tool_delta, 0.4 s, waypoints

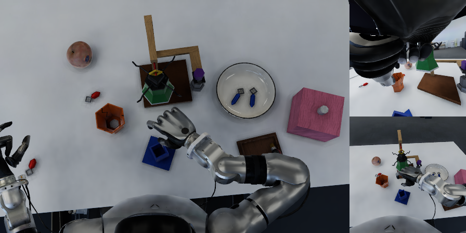R -46 788 167, -46 89 1, 57 30 -76, 27, tips -13 -76 137, -12 -116 135, 0 -77 86, 15 -79 83, 27 -83 74. L -379 762 163, 60 1 80, -75 -32 58, 42, tips -2 69 135, -4 126 132, 6 81 80, 21 84 75, 35 84 71. Camera 956, 0 97 26, 100 0 0

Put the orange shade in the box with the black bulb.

R482441621500510494498 L500500500500500500498t500500500m500500500r500500500
